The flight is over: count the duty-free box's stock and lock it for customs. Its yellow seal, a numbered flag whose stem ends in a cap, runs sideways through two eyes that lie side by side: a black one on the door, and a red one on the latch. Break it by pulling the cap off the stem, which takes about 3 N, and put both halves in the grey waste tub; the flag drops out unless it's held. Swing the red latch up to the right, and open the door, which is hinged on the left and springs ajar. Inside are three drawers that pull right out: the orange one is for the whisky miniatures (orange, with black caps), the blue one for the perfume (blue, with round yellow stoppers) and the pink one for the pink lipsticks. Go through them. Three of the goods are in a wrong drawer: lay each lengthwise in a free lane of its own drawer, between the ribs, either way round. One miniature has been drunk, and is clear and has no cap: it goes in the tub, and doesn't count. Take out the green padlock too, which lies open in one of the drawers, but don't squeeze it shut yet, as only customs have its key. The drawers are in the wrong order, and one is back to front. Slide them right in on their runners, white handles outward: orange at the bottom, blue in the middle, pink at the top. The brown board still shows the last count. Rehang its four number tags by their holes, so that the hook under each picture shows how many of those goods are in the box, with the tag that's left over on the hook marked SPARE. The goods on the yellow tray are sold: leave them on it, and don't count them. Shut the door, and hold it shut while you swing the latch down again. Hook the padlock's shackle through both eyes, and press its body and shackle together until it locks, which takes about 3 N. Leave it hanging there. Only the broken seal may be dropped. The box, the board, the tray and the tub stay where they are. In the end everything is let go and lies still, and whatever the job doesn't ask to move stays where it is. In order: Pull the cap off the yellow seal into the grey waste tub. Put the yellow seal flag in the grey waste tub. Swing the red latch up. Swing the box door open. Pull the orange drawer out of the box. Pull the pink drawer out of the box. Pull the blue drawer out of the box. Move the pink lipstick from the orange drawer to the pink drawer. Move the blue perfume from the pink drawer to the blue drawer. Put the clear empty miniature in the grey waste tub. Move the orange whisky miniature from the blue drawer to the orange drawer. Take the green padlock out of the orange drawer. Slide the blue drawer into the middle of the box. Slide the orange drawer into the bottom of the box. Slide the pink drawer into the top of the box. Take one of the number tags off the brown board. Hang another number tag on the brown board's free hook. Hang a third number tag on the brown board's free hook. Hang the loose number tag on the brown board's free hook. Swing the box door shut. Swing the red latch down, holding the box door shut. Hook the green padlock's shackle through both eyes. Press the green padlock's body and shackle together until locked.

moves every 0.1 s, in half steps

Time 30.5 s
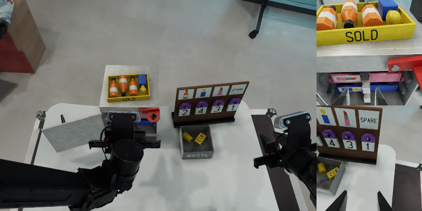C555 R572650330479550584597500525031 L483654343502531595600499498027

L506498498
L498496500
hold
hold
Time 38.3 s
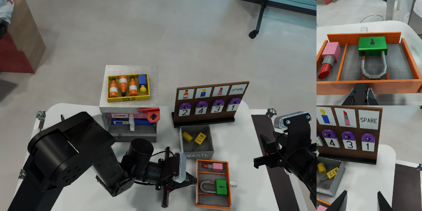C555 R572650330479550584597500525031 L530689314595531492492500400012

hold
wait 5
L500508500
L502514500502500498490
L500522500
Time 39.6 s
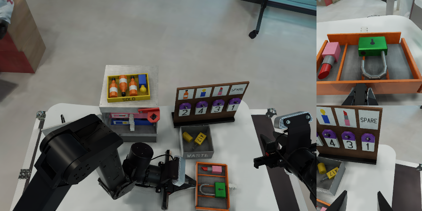C555 R572650330479550584597500525031 L530694314595530492491501400012

L498510502
L498506502498500502519
L498506500498500502519
L498510500498498502515
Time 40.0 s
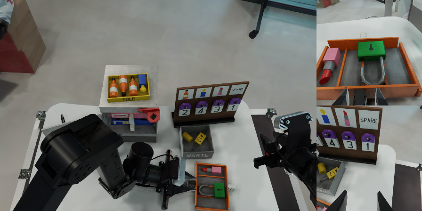C555 R572650330479550584597500525031 L530693314595529491490502401029

L496512502498496504500
L496514502498496504500
L496514502498496506500
L496510502
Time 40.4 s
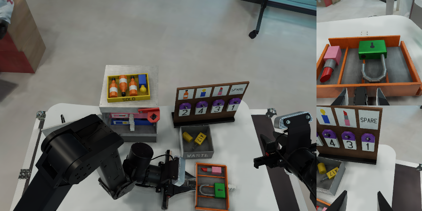C555 R572650330479550584597500525031 L530694314595530492491501400030

L498506500
hold
hold
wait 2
L484496503
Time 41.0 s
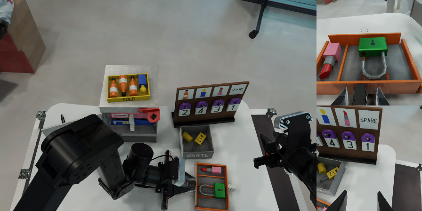C555 R572650330479550584597500525031 L529695314595531492492501400030

L468490506
L463484516502488500500
L465480522502478502500
L468476530502466504500
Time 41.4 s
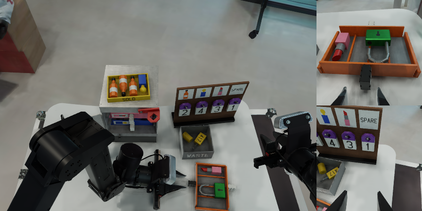C555 R572650330479550584597500525031 L522693316594534501501500400030

L468470538502456506500
L468470540502452506500
L468470536500450506500
L466472534498450506500
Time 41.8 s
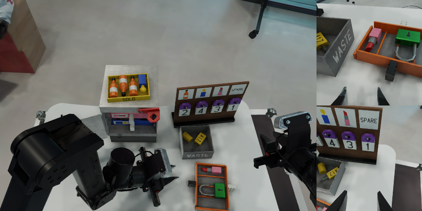C555 R572650330479550584597500525031 L515689322587540528531501405030

L466472534498450506500
L462470534498450504500
L458470532498450502500
L454470532498450502500
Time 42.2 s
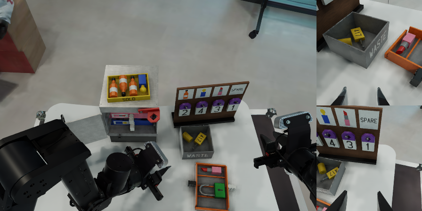C555 R572650330479550584597500525031 L508683327573543553559502419030

L452470533498450500500
L448468533500448498500
L448468531500448496500
L448466531502448496500
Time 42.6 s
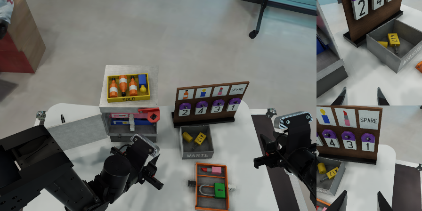C555 R572650330479550584597500525031 L499677333553542574581501441030

L448468531504450496500
L450470529506450496500
L450468527508450496500
L454466528510452497500
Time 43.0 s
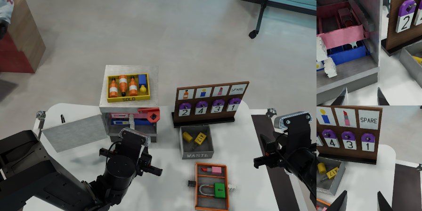C555 R572650330479550584597500525031 L491672337532539587594502465030

L455466526510452497500
L459470522508456496500
L463472520508460496500
L477478517506472496500
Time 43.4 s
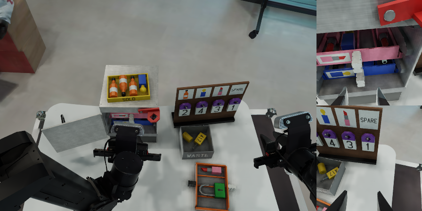C555 R572650330479550584597500525031 L484666342506532594600501494030

L489482511504482496500
L496488506502492496500
L498494504
L498496502
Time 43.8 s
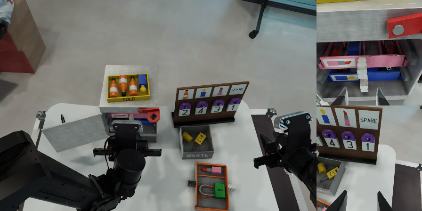C555 R572650330479550584597500525031 L484664343502531595600500498030

L498498502
L498498502
L498496502
L498498502
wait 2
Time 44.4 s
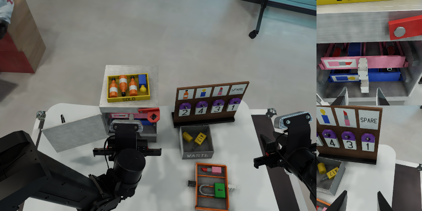C555 R572650330479550584597500525031 L483664343501531595600500499030

hold
L503502516
L506506532502502500500
L504512542
L506514546
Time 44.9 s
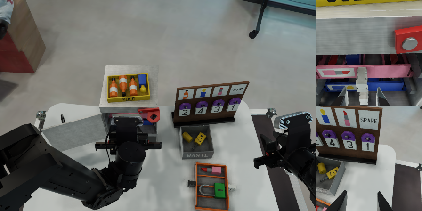C555 R572650330479550584597500525031 L483665349501530595600499500030

L504512542
L500514536500502500500
L501508520
L504502506
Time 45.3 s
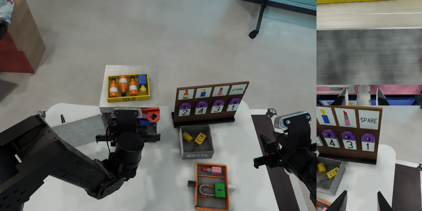C555 R572650330479550584597500525031 L483667355500530595600499500030

L506500500
L504500500
L504500500
L504500500
hold
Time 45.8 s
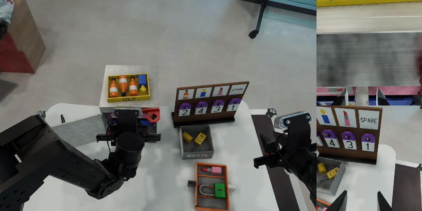C555 R572650330479550584597500525031 L483667355501530595600499499030

hold
hold
hold
L500502500500500500470
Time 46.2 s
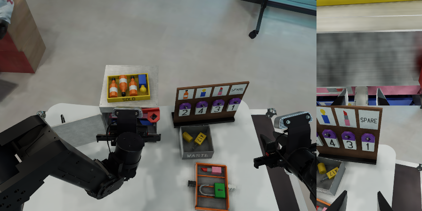C555 R572650330479550584597500525031 L483667355501530595600499499030

L500500500500500500470
L500500500500500500484
L500500500500500500490
L500500500500498500489
L500500500500498500489
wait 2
L496496494
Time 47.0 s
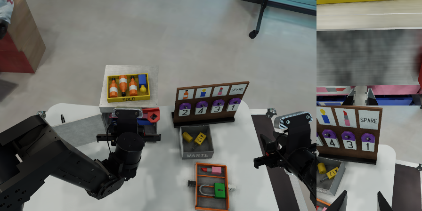C555 R572650330479550584597500525031 L483667355501530595600499499012

L495494486500496500490
L494494464
L491494447502494500490
L490496431502494502490
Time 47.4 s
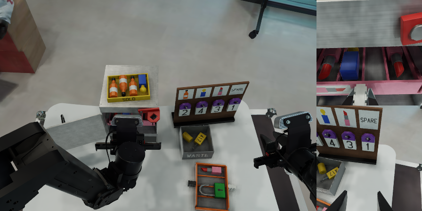C555 R572650330479550584597500525031 L483667349501531595600500499012

L488496423502494502490
L488498419
L488498419500494500490
L488498421
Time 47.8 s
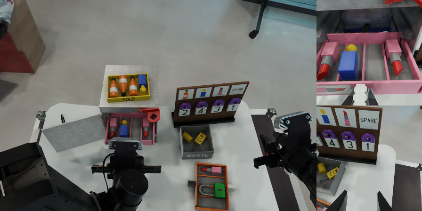C555 R572650330479550584597500525031 L483667333500531595600501499012

L488498421502494502490
L494496434502496500490
L495494444
L498494462502500494490
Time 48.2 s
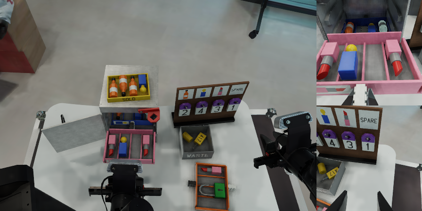C555 R572650330479550584597500525031 L483668318501532595600502498012

L503494474502502494490
L509490488502508492490
L512488497502514492490
L518490501502526492490
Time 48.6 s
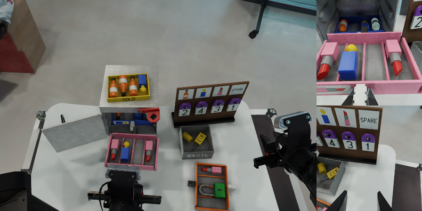C555 R572650330479550584597500525031 L484668315507532595600499493012

L524488503504536492490
L524488505504544494490
L524490505506548498490
L524492503506550498490
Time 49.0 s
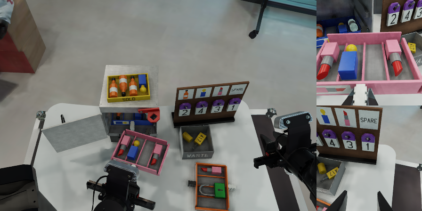C555 R572650330479550584597500525031 L487668316535532588593498464012

L524492501506550498490
L524490501506550496490
L522492499506550496490
L520492497506550496490
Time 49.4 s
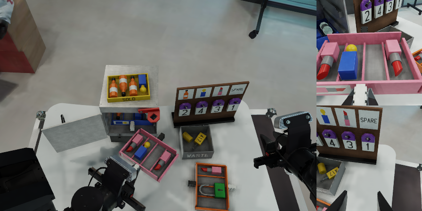C555 R572650330479550584597500525031 L489670317558532575579498439012

L518494495506550496490
L519496491506550496490
L519498489506550496490
L517504485506550496490
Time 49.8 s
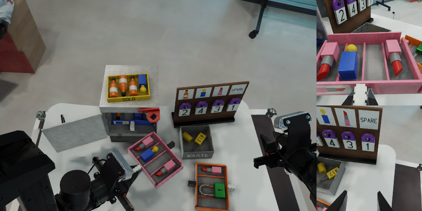C555 R572650330479550584597500525031 L491672317575532558562498421012

L513512481504550496490
L509522474504550496490
L506528472504550496490
L502534472504550496490
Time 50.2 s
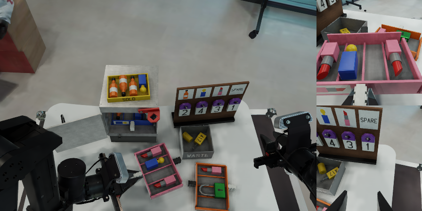C555 R572650330479550584597500525031 L491679314589532532534498406012

L500538470502550496490
L498540472502546496490
L497538474502542496490
L499524482504530498490
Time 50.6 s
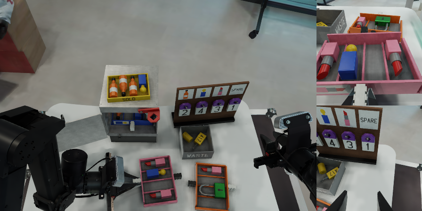C555 R572650330479550584597500525031 L490687313594532513514498401012

L499514488504520498490
L501504490502514496490
L501496488500510494490
L501492486500508494490
